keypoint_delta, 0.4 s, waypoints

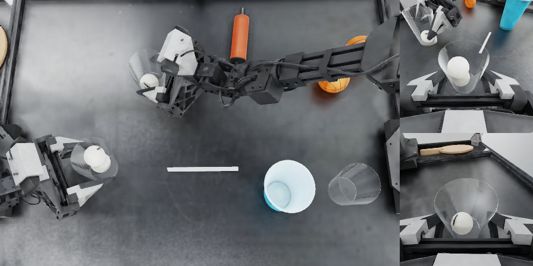R -114 761 345, -82 50 27, 31 -1 95, 67. L -197 752 160, 82 42 39, 44 -4 -90, 67. Camera 809, -1 96 28, 100 1 0

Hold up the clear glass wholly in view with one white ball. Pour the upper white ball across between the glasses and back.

R497504505499496506497496498 L495513503496505506500499498
